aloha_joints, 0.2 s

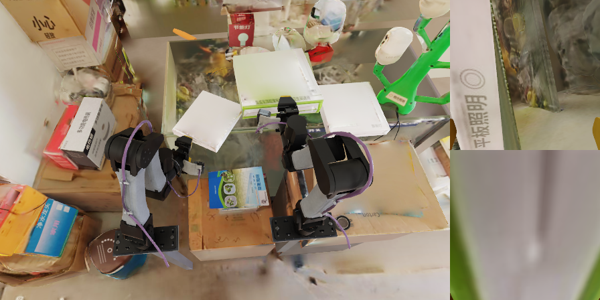R joints 6 91 20 65 7 -90, 400 -239 152, 100 -2 -9, 9 1 100, 47. L joints -19 120 15 80 10 94, 330 114 -4, 78 -46 -42, -37 20 -91, 93. Camera -168 -7 896, 47 -2 -88, -8 -100 -2
[-0.340, 2.092, 0.254, 1.397, 0.172, 1.638, 1.00, 0.107, 1.583, 0.357, 1.140, 0.131, -1.574, 0.51]

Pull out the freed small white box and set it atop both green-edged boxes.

[-0.341, 2.072, 0.256, 1.432, 0.165, 1.632, 1.00, 0.107, 1.579, 0.354, 1.194, 0.131, -1.575, 0.04]
